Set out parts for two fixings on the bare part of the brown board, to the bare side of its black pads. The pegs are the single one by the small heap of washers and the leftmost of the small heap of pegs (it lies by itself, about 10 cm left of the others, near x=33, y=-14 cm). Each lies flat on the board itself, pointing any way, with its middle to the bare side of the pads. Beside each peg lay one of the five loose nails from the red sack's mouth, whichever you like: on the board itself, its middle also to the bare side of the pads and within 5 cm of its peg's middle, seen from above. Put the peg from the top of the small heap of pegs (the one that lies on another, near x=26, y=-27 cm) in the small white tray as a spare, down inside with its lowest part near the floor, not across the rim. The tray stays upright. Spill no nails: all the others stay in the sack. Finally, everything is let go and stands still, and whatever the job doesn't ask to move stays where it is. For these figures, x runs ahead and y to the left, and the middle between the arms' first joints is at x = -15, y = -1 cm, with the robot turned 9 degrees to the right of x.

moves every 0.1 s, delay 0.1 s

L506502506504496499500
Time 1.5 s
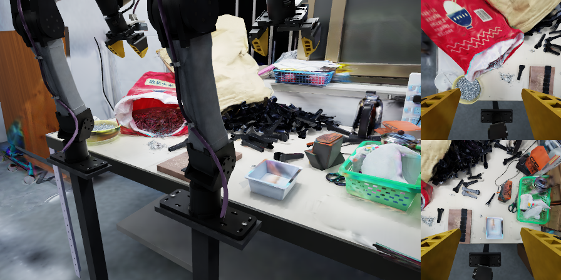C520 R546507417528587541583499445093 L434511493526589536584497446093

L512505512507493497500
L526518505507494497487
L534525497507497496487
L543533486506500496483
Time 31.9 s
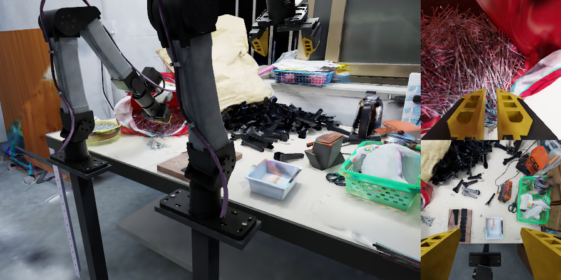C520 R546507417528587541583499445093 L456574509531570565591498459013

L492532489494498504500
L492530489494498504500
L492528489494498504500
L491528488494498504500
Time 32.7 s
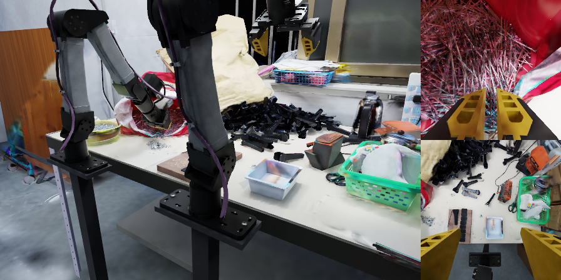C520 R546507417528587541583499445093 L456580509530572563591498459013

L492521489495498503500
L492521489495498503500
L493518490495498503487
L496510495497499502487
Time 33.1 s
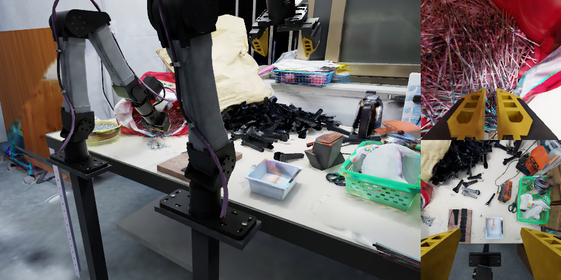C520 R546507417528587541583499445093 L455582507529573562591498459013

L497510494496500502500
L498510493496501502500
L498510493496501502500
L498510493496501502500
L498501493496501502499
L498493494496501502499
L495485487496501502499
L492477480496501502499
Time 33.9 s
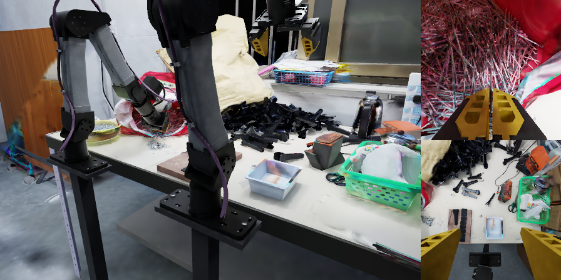C520 R546507417528587541583499445093 L454582507528573563592498461002

L491475477
L489480476
L489493480497500503499
L490500486497499504499
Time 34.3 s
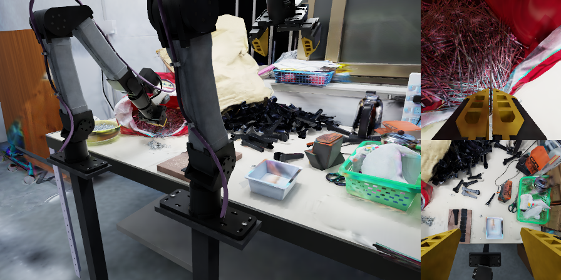C520 R546507417528587541583499445093 L453575502530573562591497460002

L492500492497499503499
L493499495499499503499
L493497497
L494496498
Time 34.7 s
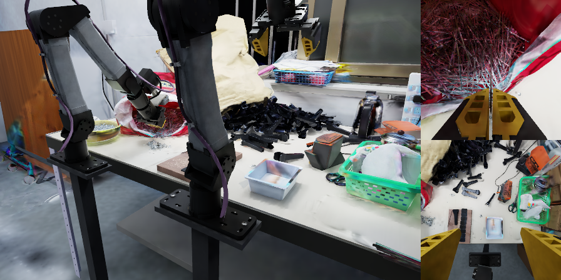C520 R546507417528587541583499445093 L453576500529574560591498460002

L495496498
L496497499
L498499499
hold
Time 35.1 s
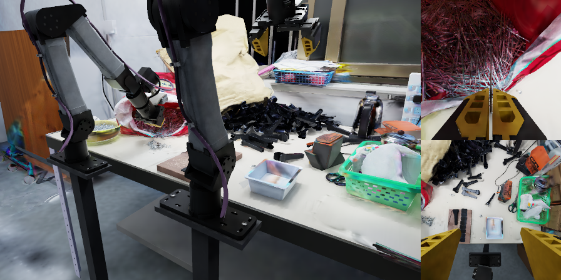C520 R546507417528587541583499445093 L451575500527575561592499461002

hold
hold
hold
L487506487496496503499
L474512473492492506499
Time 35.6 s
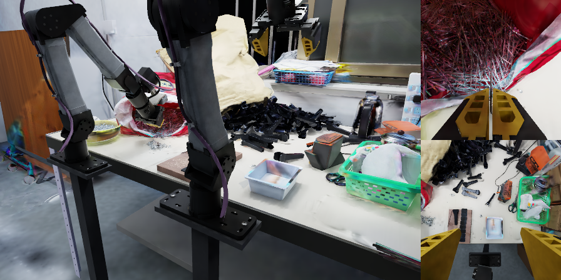C520 R546507417528587541583499445093 L451575499526575560592499461002

L463509457493487507499
L458505448495483506499
L477496443501487500499
L494489443505491494499
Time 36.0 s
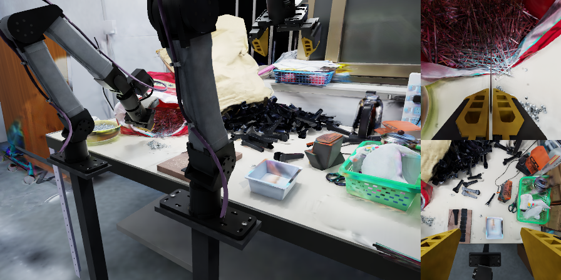C520 R546507417528587541583499445093 L443575486519578560595502468002

L516492440503499493499
L525497439501503494499
L529503436499506497499
L532502436499508499499
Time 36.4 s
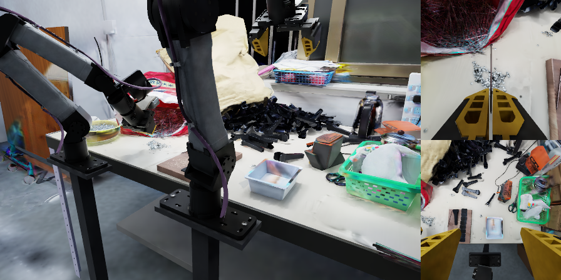C520 R546507417528587541583499445093 L452572464533574559590495456002

L538497436500510499499
L544494435501512498499
L542495439501511496499
L539497444500509495499
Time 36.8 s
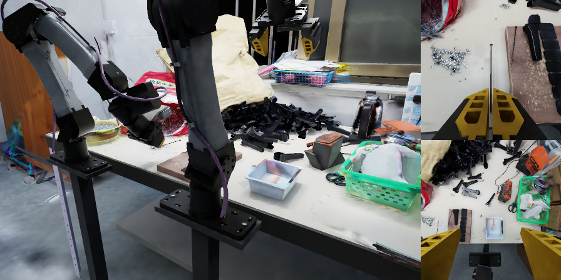C520 R546507417528587541583499445093 L464574439543576549578497438002

L528505461501504496499
L522511473501502497499
L513514488502499498499
L508513496502498499499
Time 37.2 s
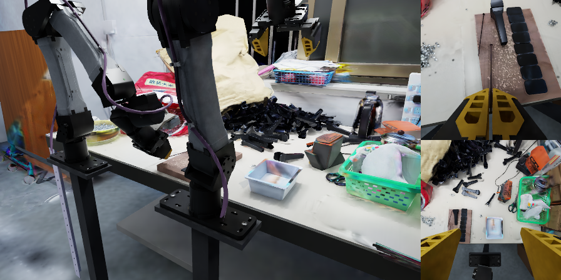C520 R546507417528587541583499445093 L471577426546576546572498430002

L506509500502498499499
L504507501
L503505502
L501505502
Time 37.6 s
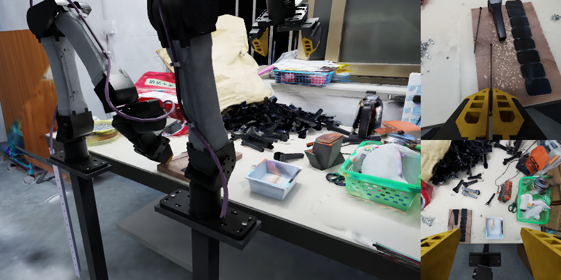C520 R546507417528587541583499445093 L472580426546576546572498430002

L500505503503498500499
L499506503503498501499
L499506503503498501499
L500505503
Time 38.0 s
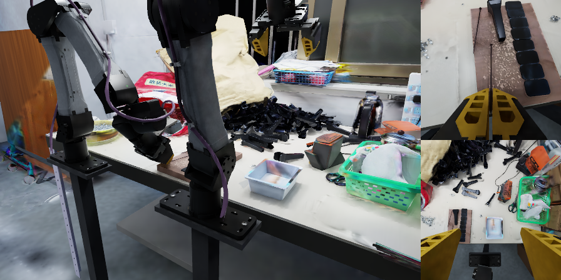C520 R546507417528587541583499445093 L472580426547575546572498431002

L499504502
L499503500
L499503499
L499502499
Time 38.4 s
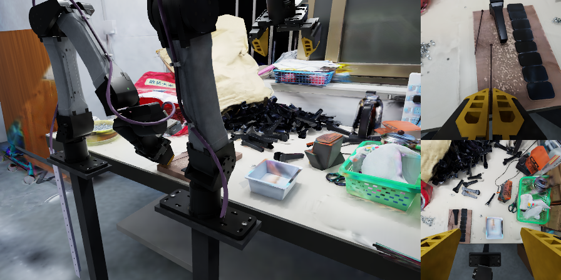C520 R546507417528587541583499445093 L472580426547574549573499432002

L499502499
L499502499
L499501498
L500501498
L500501498
L500501498
hold
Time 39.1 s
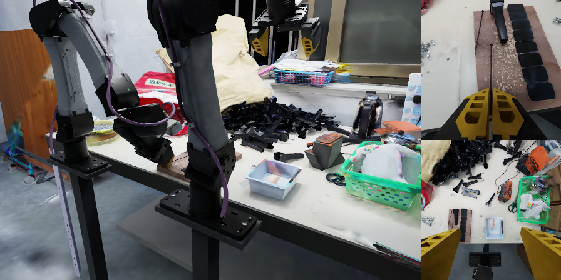C520 R546507417528587541583499445093 L472580426547573549573499432002

hold
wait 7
L499501501500501501527
L499501501500501501527
L498501501500501501519
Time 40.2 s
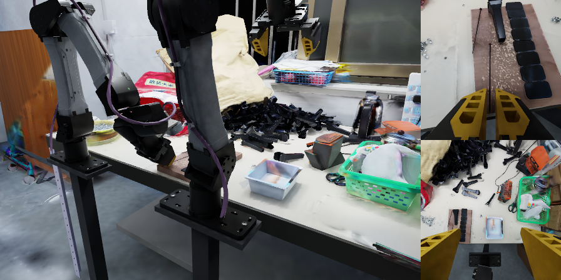C520 R546507417528587541583499445093 L473581426547574548573498432009

L497501503
L496501503
L496501503
L498496503
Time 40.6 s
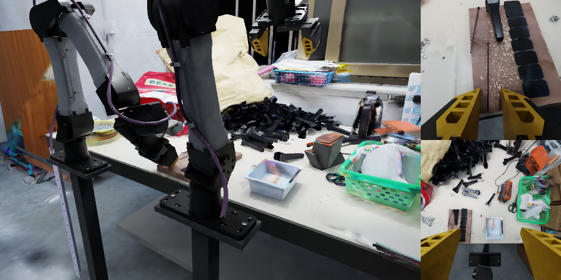C520 R546507417528587541583499445093 L473581425547575547572498431027

L499491503
L499486503
L500480503
L501470501501502502500
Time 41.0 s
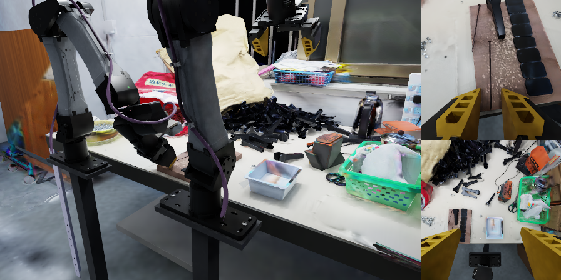C520 R546507417528587541583499445093 L471581425544577546572500430027

L503461499500504504500
L513460503492503510500
L518466511485501517500
L531472525483494518500
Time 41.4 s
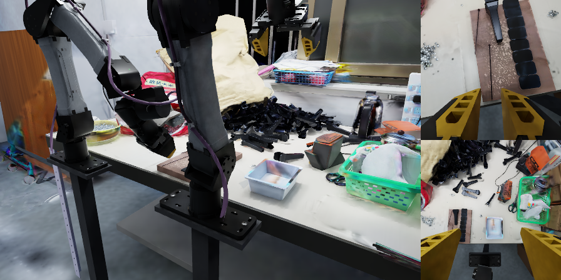C520 R546507417528587541583499445093 L472573425538583540571502429027

L539477530483491517500
L553482534487491510506
L563482536491492502506
L553489529496496497500
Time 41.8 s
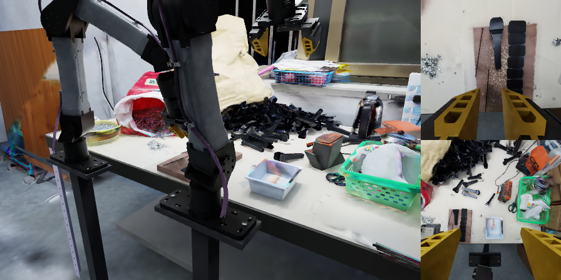C520 R546507417528587541583499445093 L487566437521594528580500440031

L540496522500499495500
L519507516501500499500
L514511515502499500500
L514505513503499498500
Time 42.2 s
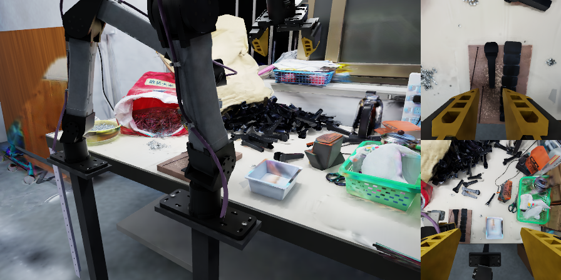C520 R546507417528587541583499445093 L495567443517595525582500443033

L515498511503499496500
L517492507504500494500
L517492506504500493500
L517492506504499493500
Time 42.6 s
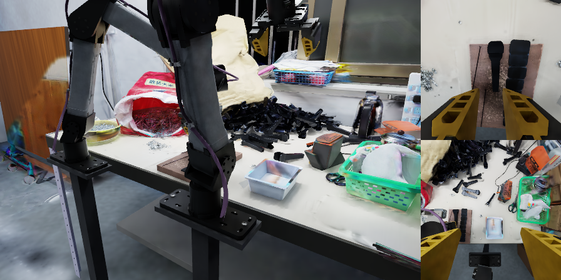C520 R546507417528587541583499445093 L494570445514596524582503443033

L517492506504499493500
L516492506504499494500
L513493506503499495500
L507497505503499497500
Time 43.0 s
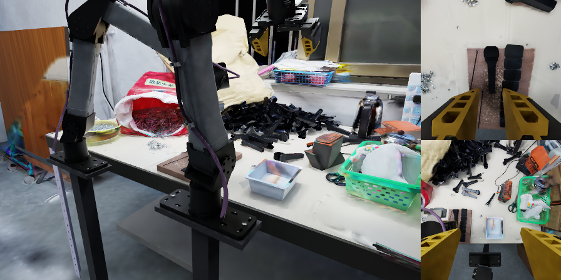C520 R546507417528587541583499445093 L497568445518595525582500443033

L502500504
L500501503
L499501501
L498501501
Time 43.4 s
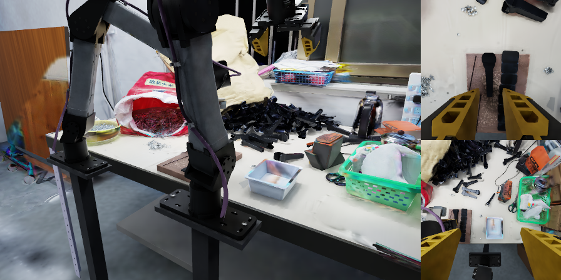C520 R546507417528587541583499445093 L498568446520594527582499443033

hold
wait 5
L505506503500500498506
L511512506500500496506
L511518506500500497500
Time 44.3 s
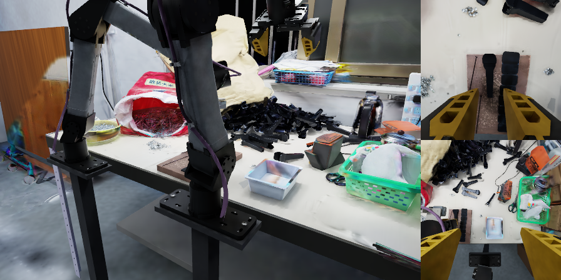C520 R546507417528587541583499445093 L499568446520594528583499444035

L507523505
L502525503
L500524502499501501500
L499521501
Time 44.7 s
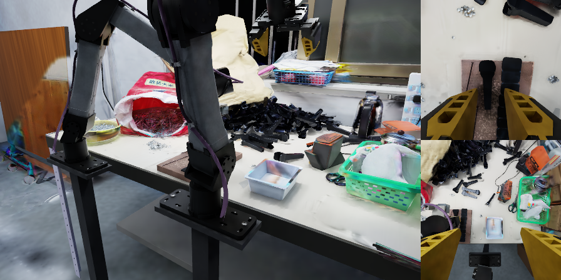C520 R546507417528587541583499445093 L501573449522594528583497445038

L498519500499501502500
L497516499
L496513498499501502500
L496510498
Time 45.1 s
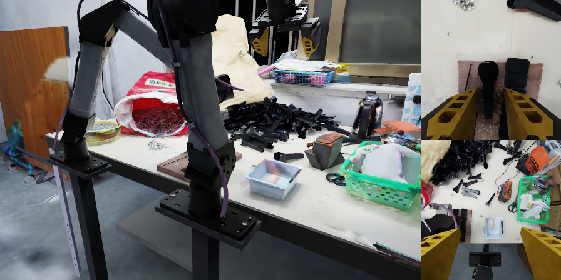C520 R546507417528587541583499445093 L501578450520594528584498445038

L496508498
L497507498
L496507498
L496507498
L496507498
L497506498
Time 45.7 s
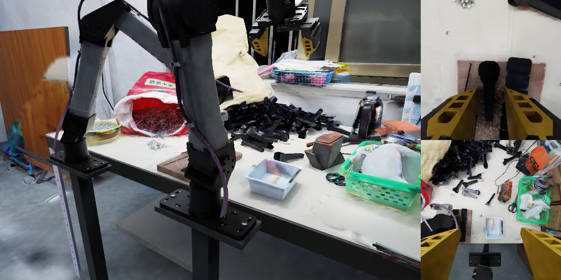C520 R546507417528587541583499445093 L501579450520594528584499445038

L499504498
L500502499
hold
hold
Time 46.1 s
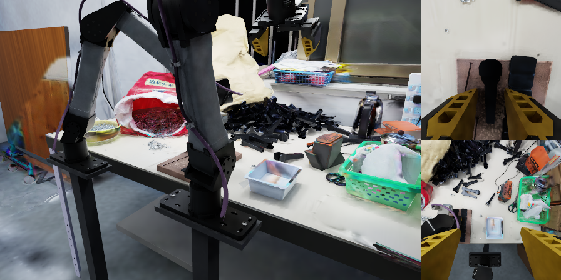C520 R546507417528587541583499445093 L500580450519594528583500445038

L500500498499501500462
L500500499499501500462
L500500499500500500482
L500500499500500501487
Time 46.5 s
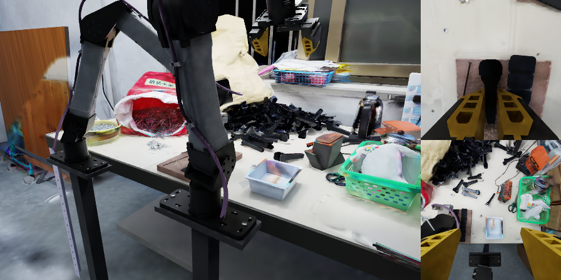C520 R546507417528587541583499445093 L500580449519594528583499444013

L500500499500500500487
L499500499500500500487
L499498500
L499496500
L497495501
L495494502
L493495503
L491496504
L491498504
L491500504
L491500503
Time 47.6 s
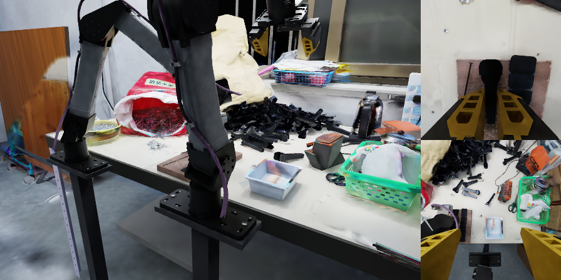C520 R546507417528587541583499445093 L500580450521594527583498444013

L491500503
L491499503
L491499503
L491499503
L491500503
L491500503
L491499503
L493493502
L495487502
L494482502
L494477503
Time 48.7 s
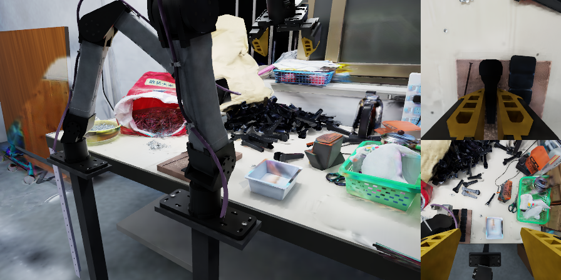C520 R546507417528587541583499445093 L500580450521594527583498444013

L494479503
L497480503
L502484503
L505488503501500496490
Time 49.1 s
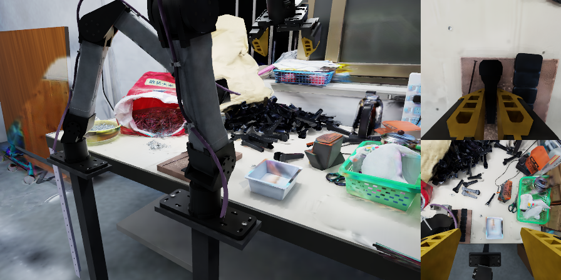C520 R546507417528587541583499445093 L498580450518595527583500444013

L504492502501500496490
L501496502501500498490
L499498502
L498499502
L498499502
L497499502
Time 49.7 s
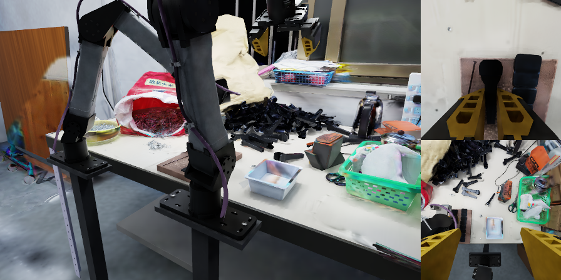C520 R546507417528587541583499445093 L498580450519594527583499444013

L497499502
L497499501
L497499501
L497499502
